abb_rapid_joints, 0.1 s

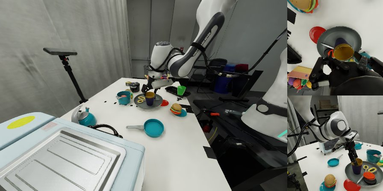R joints -26 25 5 -124 -38 160 73, 571 -220 102, 16 -25 -95, 86 51 1, 88. Camera 579 334 399, 6 -87 -49, -100 -7 0
MoveAbsJ [-25.8,24.7,5.1,-123.8,-37.6,159.8,73.1], vmax, fine, tool0;
g_MoveTo 88.4;

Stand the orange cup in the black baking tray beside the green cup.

MoveAbsJ [-25.3,25.1,4.6,-123.4,-38.5,159.9,74.3], vmax, fine, tool0;
g_MoveTo 88.6;
